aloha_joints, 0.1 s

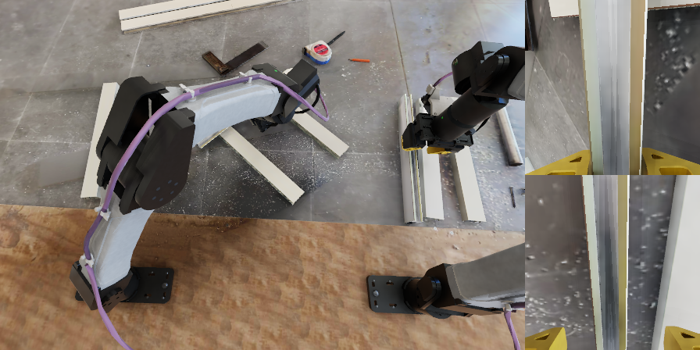R joints -8 106 73 -57 0 -1, 324 -353 63, -1 0 -100, -11 -99 0, 44. L joints -42 139 110 -51 -44 10, 445 64 48, 56 43 -71, -51 -49 -70, 18. Camera 61 7 573, 34 3 -94, 3 -100 -2
[-0.736, 2.424, 1.911, -0.882, -0.772, 0.169, 0.20, -0.133, 1.842, 1.266, -1.000, 0.001, -0.018, 0.47]

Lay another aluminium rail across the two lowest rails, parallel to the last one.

[-0.743, 2.440, 1.912, -0.846, -0.790, 0.148, 0.00, -0.129, 1.881, 1.229, -0.926, -0.002, -0.023, 0.48]
